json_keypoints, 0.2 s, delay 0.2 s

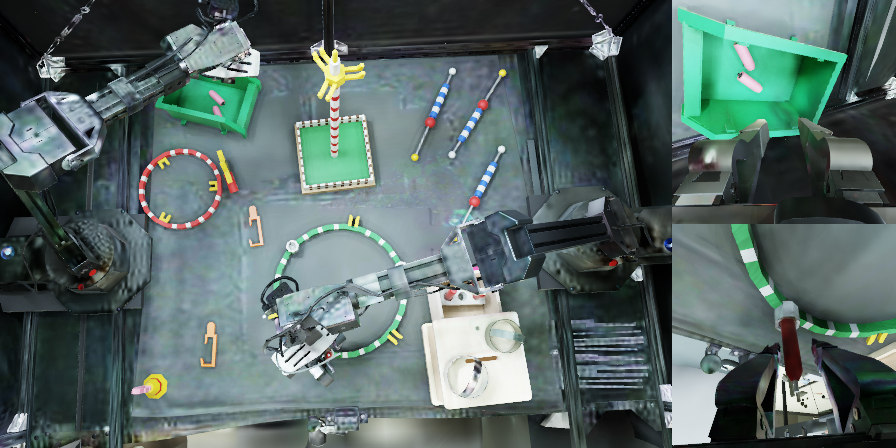R -192 27 66, -29 -25 -92, 63 -78 1, 25. L 331 244 132, 27 40 -87, -1 91 42, 25. Camera -165 19 1052, 21 -1 -98, -4 -100 0
{"right": {"points": [-157.1, 57.1, 176.5, -206.6, 44.4, 65.6, -178.3, 9.7, 66.0]}, "left": {"points": [298.6, 195.1, 236.8, 330.6, 264.1, 141.2, 331.1, 223.0, 122.4]}}

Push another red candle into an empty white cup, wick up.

{"right": {"points": [-156.1, 57.7, 181.9, -206.5, 46.6, 71.1, -177.2, 10.7, 71.1]}, "left": {"points": [298.6, 195.0, 236.7, 330.5, 264.4, 141.3, 331.1, 222.7, 122.2]}}
